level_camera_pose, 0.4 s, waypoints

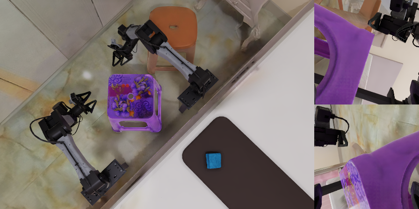R -233 1277 469, -56 47 -68, 31 88 35, 97. L -384 1288 263, 67 18 72, -8 -95 31, 98. Camera 1747, 0 99 17, 100 0 0
R442819367444547432531588535097 L404822316567518572492405531098

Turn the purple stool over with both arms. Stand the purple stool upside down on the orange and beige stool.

R457833362431520431515598513098 L417833316574509566504400508098
